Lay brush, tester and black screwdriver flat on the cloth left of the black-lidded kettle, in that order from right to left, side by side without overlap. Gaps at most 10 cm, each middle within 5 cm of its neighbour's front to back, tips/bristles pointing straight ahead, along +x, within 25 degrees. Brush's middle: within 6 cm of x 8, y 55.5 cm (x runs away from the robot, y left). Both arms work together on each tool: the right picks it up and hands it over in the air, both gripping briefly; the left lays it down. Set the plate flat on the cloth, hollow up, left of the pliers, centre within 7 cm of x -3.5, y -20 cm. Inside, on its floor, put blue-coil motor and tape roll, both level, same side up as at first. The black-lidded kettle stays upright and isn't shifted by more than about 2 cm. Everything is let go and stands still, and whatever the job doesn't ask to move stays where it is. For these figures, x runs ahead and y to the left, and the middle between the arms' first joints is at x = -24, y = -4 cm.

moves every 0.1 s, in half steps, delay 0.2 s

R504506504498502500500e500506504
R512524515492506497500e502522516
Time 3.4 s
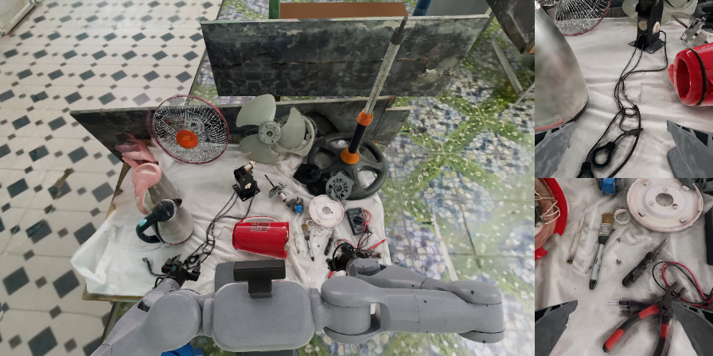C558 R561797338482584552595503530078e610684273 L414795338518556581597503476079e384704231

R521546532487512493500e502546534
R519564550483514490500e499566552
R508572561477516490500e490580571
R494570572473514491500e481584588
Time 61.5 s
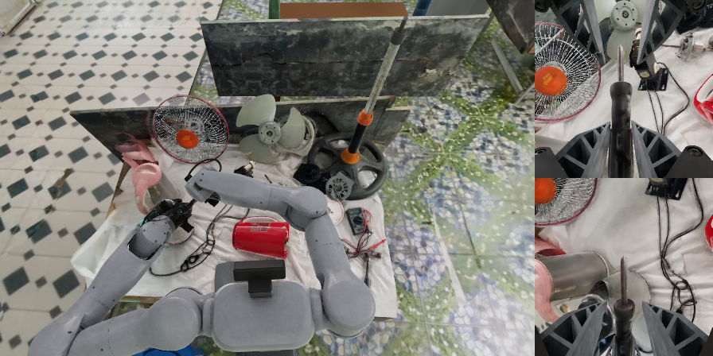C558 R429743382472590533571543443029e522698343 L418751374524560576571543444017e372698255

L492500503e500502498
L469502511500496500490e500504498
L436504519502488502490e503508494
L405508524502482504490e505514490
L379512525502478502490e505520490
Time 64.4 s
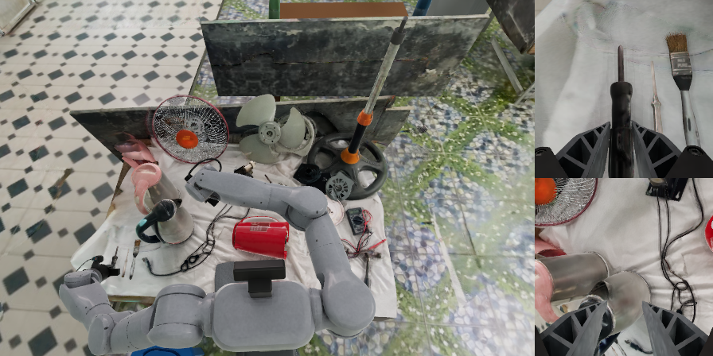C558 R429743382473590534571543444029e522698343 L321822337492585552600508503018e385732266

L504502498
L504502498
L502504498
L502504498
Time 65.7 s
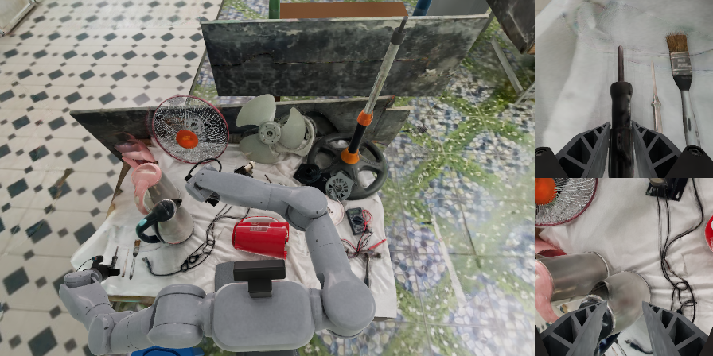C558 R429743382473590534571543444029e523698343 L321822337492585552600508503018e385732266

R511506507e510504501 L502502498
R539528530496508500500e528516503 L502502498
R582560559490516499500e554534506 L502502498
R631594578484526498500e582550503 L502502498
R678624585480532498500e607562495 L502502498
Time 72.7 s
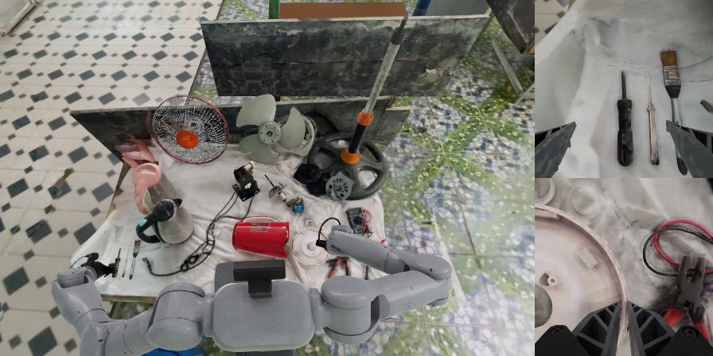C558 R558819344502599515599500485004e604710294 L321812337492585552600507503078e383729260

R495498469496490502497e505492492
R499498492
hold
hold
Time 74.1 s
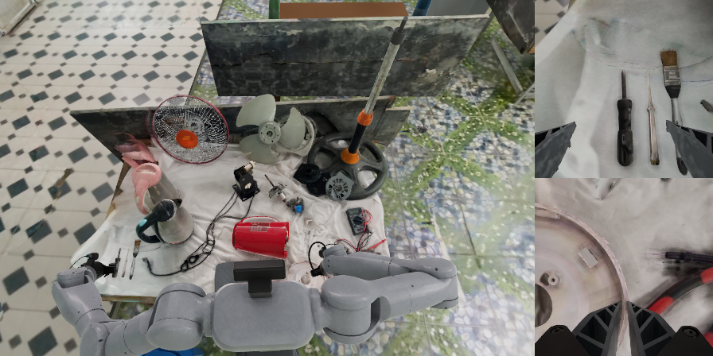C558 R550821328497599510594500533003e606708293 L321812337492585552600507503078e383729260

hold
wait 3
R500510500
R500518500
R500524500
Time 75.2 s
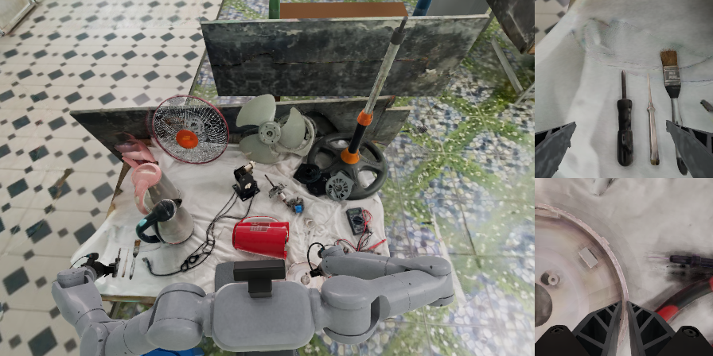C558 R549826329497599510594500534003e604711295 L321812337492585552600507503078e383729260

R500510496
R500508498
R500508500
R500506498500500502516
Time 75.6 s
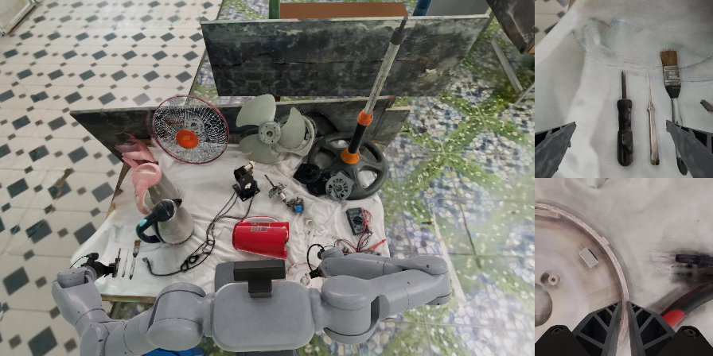C558 R549829328497599510594500534003e604712295 L321812337492585552600507503078e383729260

R500504498500500500516
R502502498500500500512
hold
hold
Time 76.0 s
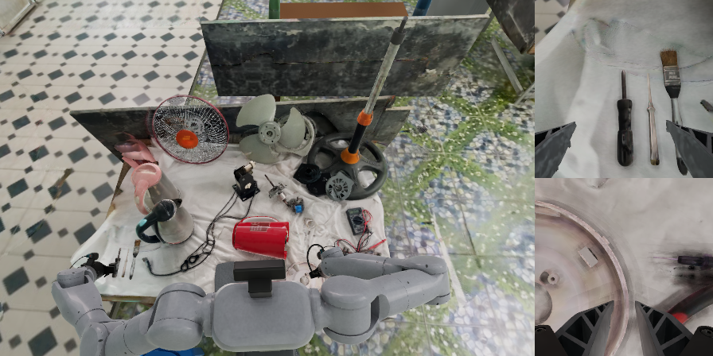C558 R549829328496599510594500534018e603712295 L321812337492585552600507503078e383729260

R504502498
R504502498
R502492498
R502482498
R500474500500500500539
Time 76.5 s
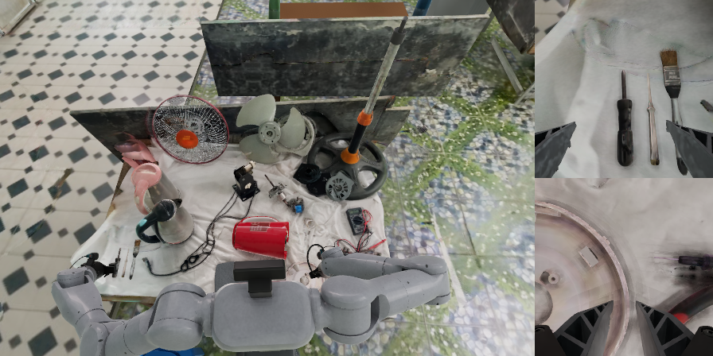C558 R549829328496599510594500534018e604712295 L321812337492585552600507503078e383729260

R502470504502500500539
R502468504502500500525
R502468502500502500506
R502474504
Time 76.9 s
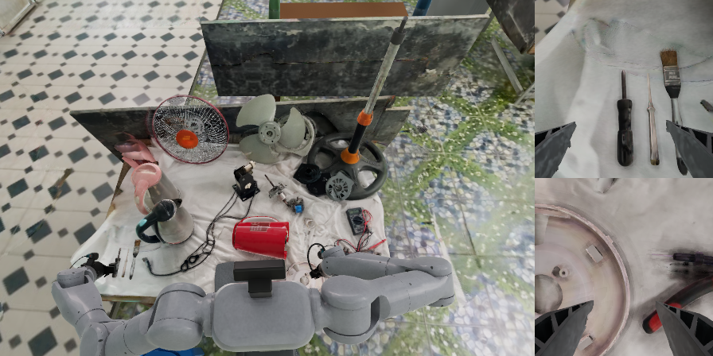C558 R549824328496599510594500534056e605709294 L321812337492585552600507503078e383729260

R502478504
R502488502
R500494502
hold
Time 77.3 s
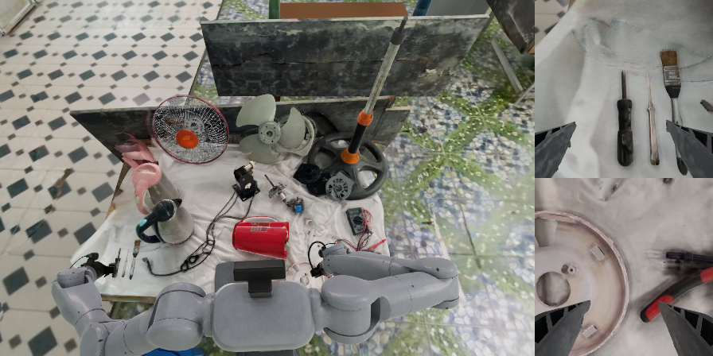C558 R549820328496599510594501534057e606707292 L321812337492585552600507503078e383729260

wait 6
R501502510e498504504
R504508539502500496500e492512515
R506514579506500497500e483524532
R500514615508502497500e473534545
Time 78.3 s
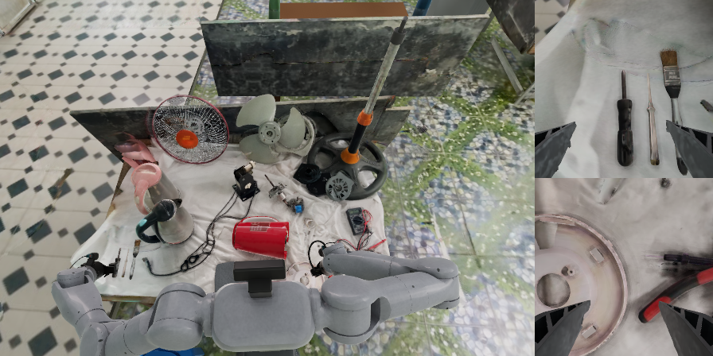C558 R550820331497599510594499533057e605708294 L321812337492585552600507503078e383729260

R497510638508506497500e464540555
R486502651508508499500e455542564
R476494654508510501500e449538567
R467484645506510505500e447534565
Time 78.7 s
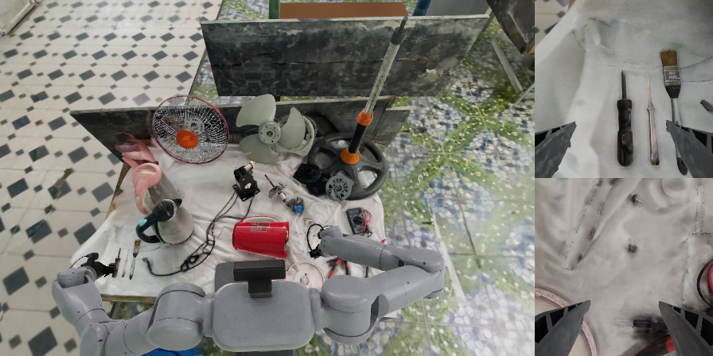C558 R551822356500599514595495530057e599714303 L321812337492585552600507503078e383729260

R462478631503510508500e446528559
R465478607503510508500e451522549
R468482577501508506500e460514538
R475488546500506504500e473508525
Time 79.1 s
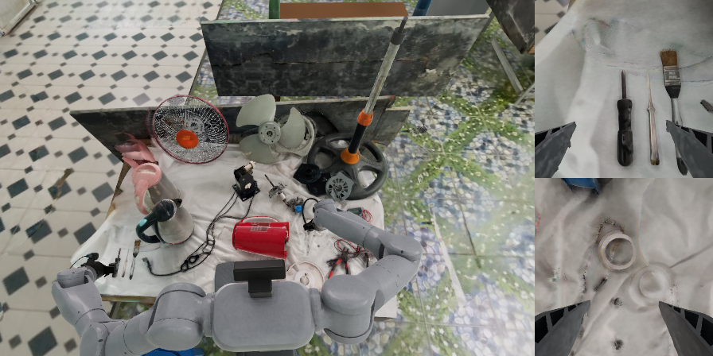C558 R546818381498599517597498523057e590720314 L321812337492585552600507503078e383729260

R488494521e489504511
R495500506
hold
hold
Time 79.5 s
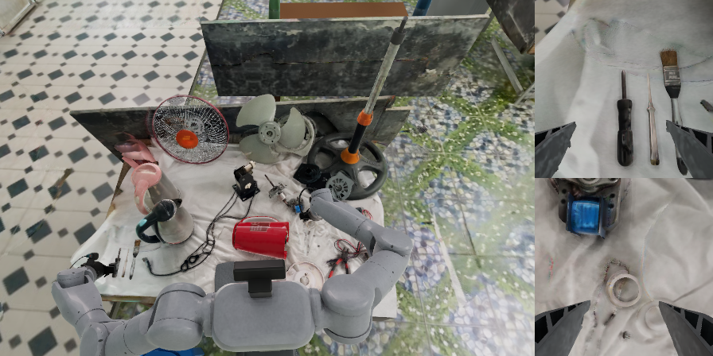C558 R543816387497598517598500520057e586721318 L321812337492585552600507503078e383729260

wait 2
R500510500
R502518500
R500526498
R500530496
R498530496e493496511
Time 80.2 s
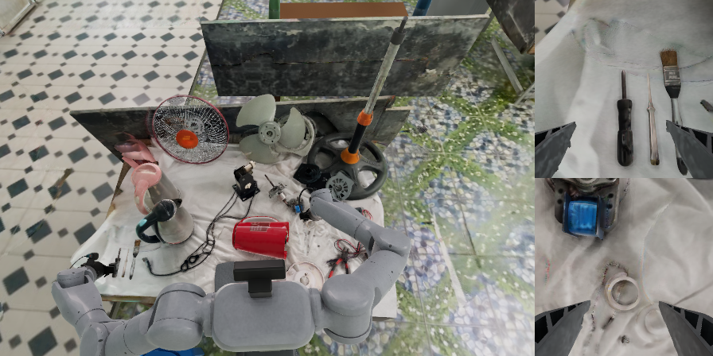C558 R543819388497598517598500520057e585722318 L321812337492585552600507503078e383729260

R500528498e493494513
R502522504
R499522506
R498524502
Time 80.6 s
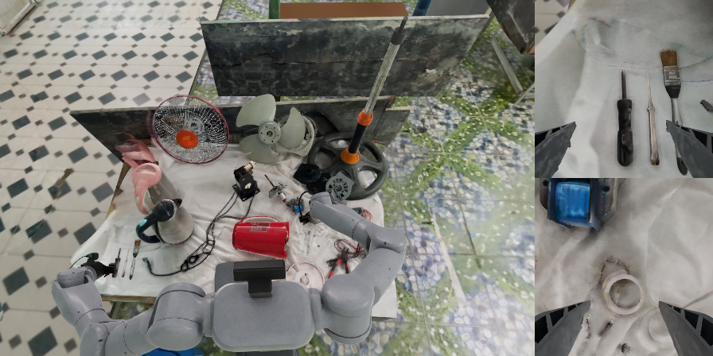C558 R543825387497599517598500520057e583723320 L321812337492585552600507503078e383729260

R498526500
R498520500
R498512500
R498508500e497490510
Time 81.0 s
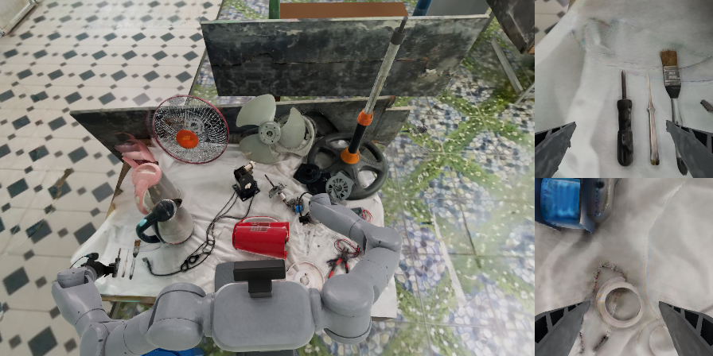C558 R543829388497599517598500520057e581723321 L321812337492585552600507503078e383729260

R498506500e499490510
R502500504502498500460
R500498504502500502460
R502500500500500500460
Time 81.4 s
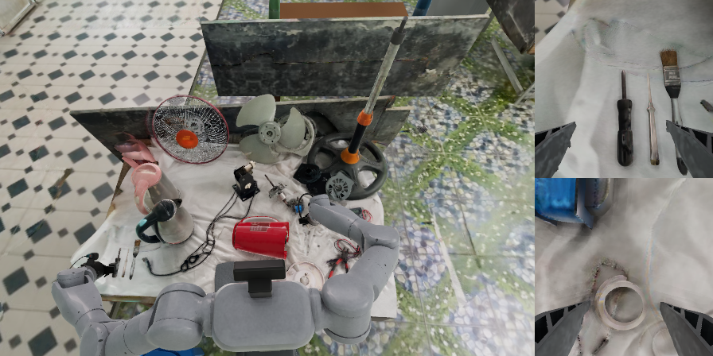C558 R542830388496599517598500520043e580723322 L321812337492585552600507503078e383729260

R500500500500500500460
R500500500500500500460
R500500500500500500460
R500490500
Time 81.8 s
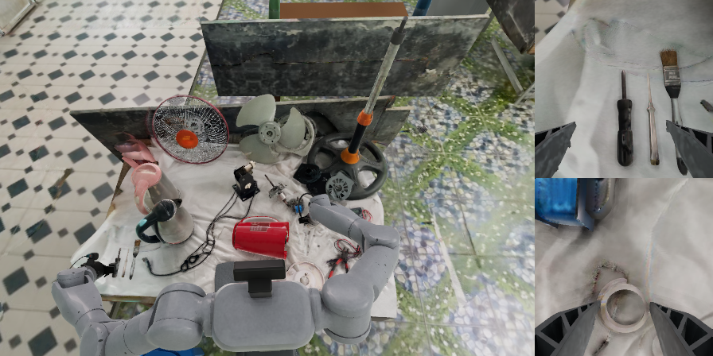C558 R543830388496598517598500520040e581723322 L321812337492585552600507503078e383729260

R500480500
R500472502
R500468504
R500468502
R502468502
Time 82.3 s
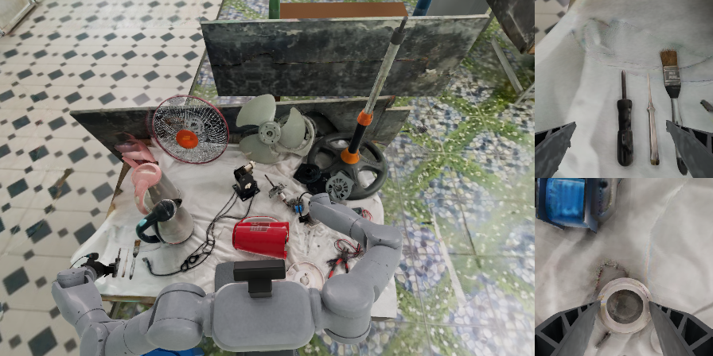C558 R543826387497599517598500520040e582721322 L321812337492585552600507503078e383729260

R502468502e514474503
R502468504e512472505
R503468506
R502468504
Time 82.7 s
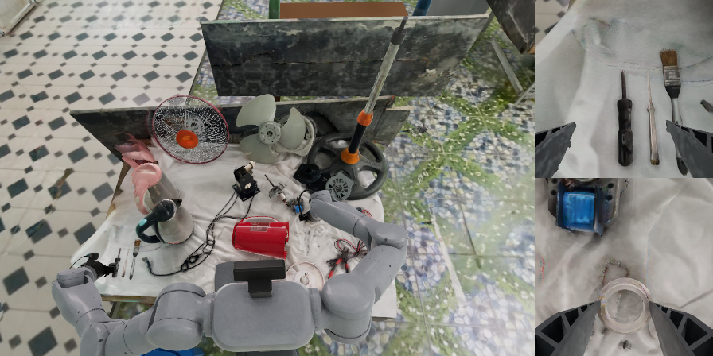C558 R542820387496599516598500520040e585718321 L321812337492585552600507503078e383729260

R500470500
R500468502
R502468502
R502468502e510472503
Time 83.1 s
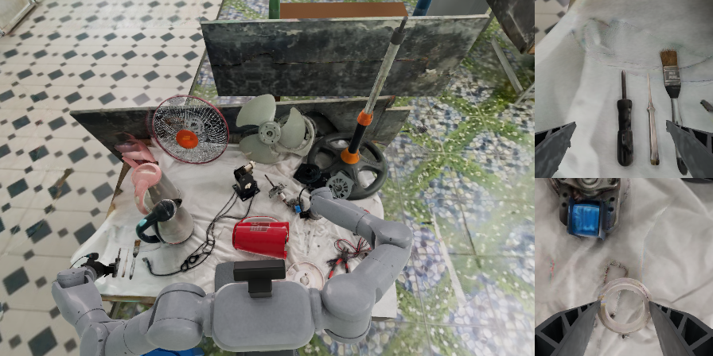C558 R543814387497599516598500520040e587714321 L321812337492585552600507503078e383729260

R502468502e510472505
R503466506
R502466504
R500468502
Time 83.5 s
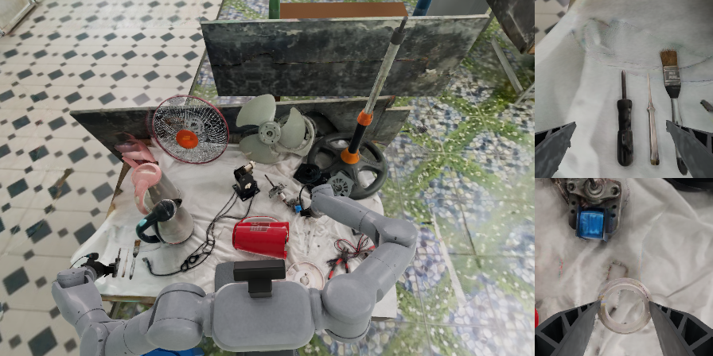C558 R543808388497599517598500520040e589710321 L321812337492585552600507503078e383729260

R500472502
R500476502
R500486502e504482504
R500494502e502486504
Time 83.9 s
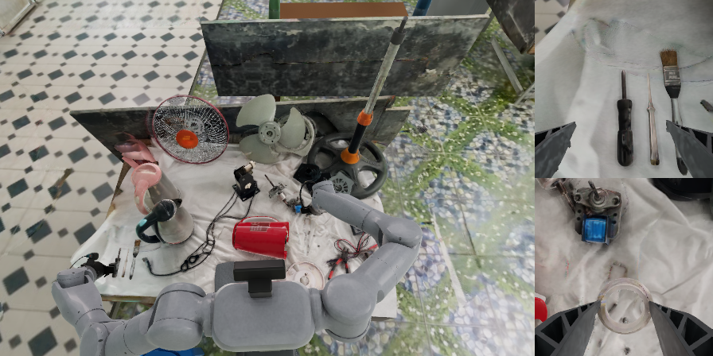C558 R543803388497599517598500520040e590708321 L321812337492585552600507503078e383729260

hold
hold
hold
hold
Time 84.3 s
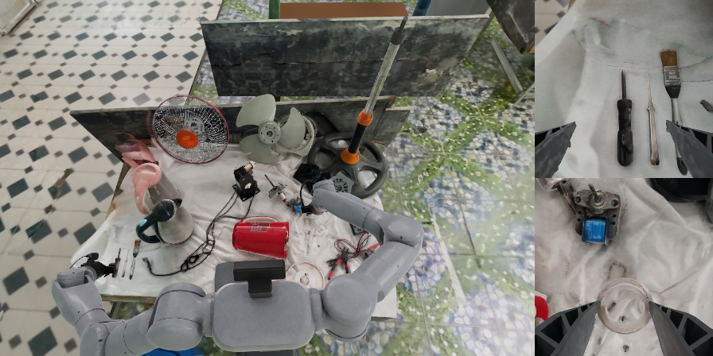C558 R543803388497599517598500520040e590706321 L321812337492585552600507503078e383729260

hold
R501508490500498498490e502500496
R504528464503496494490e507504491
R506554424503492488490e514508479
R505576378501490486490e521510472
R497580339501488488490e524512464
R490568306499488494490e528510459
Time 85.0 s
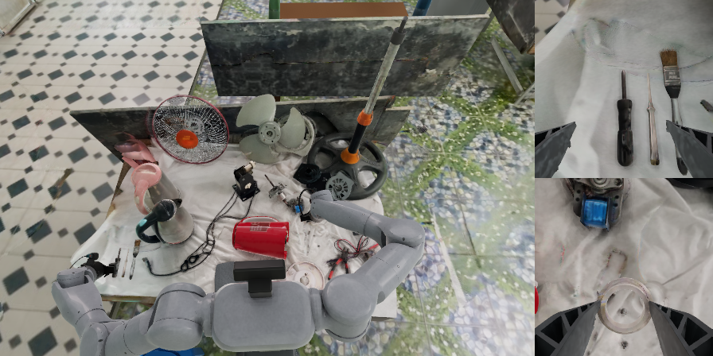C558 R543811376502598521597493524040e593707318 L321812337492585552600507503078e383729260

R480550285496492500490e529508455
R473524282493496505490e527506455
R468502291491502511490e525504458
R469484320489506513490e522500462
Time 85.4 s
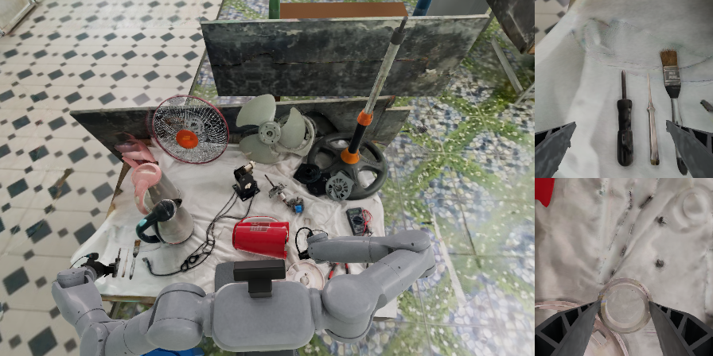C558 R538820333501597522595492529040e598709310 L321812337492585552600507503078e383729260

R476476361489508511490e515498469
R485480416493506507490e510498481
R496492463e505500490
R501500490
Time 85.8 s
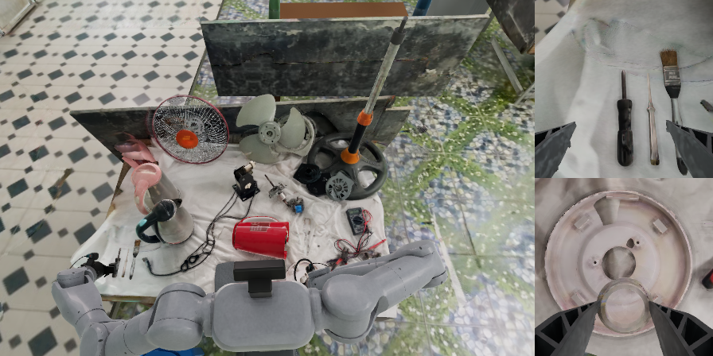C558 R533817310495598517597500526040e601709305 L321812337492585552600507503078e383729260

R502500498
R502500498
hold
R502510498
R502520498
R502526498
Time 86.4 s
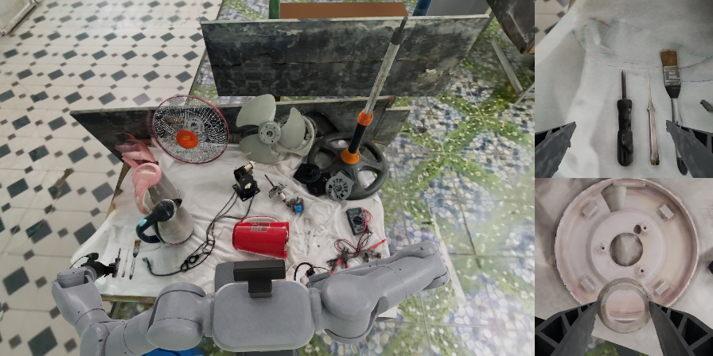C558 R533817309495598517597500526040e601709305 L321812337492585552600507503078e383729260

R500528498
R500530498
R500530498
R500528498
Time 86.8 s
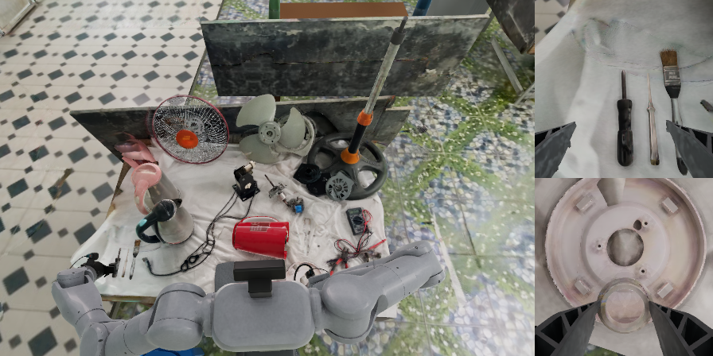C558 R533822309495598517597500525040e599712306 L321812337492585552600507503078e383729260

R500524498
R500516500
R500510500
R500508500
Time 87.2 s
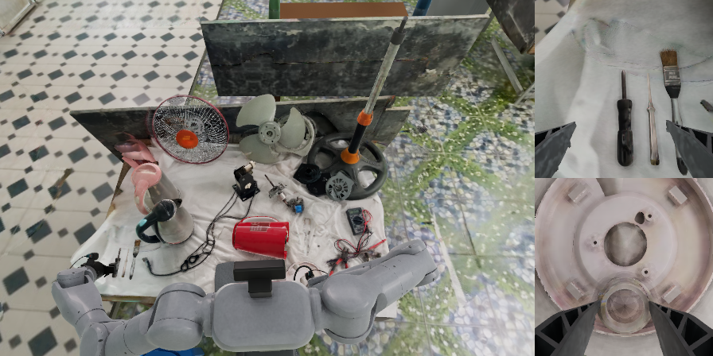C558 R533827309495598517597500526040e597714307 L321812337492585552600507503078e383729260

R502508498
R502506498500500500514
R500504500500500500510
R500502498500500500509
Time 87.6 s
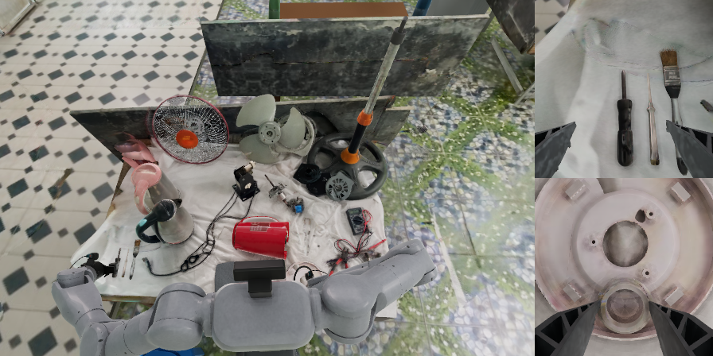C558 R533828309495598517597500526040e597715308 L321812337492585552600507503078e383729260

hold
hold
hold
R502492498
